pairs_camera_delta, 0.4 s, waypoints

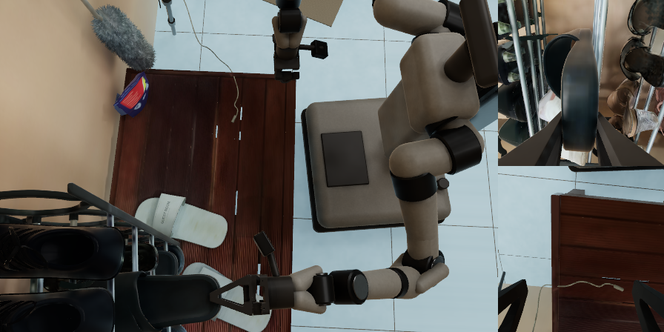R 101 -287 1236, 0 23 97, 4 97 -23, 89. L -57 233 771, -100 6 -2, -1 25 97, 27. Base. Camera 1304, 0 -25 -97

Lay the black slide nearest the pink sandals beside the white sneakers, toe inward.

L: position x=-67 y=+9 z=+1 rotation rx=-0.2 ry=-0.5 rz=-0.4 grip=-27 | base forward=+0 left=+0 turn_left=+0.0
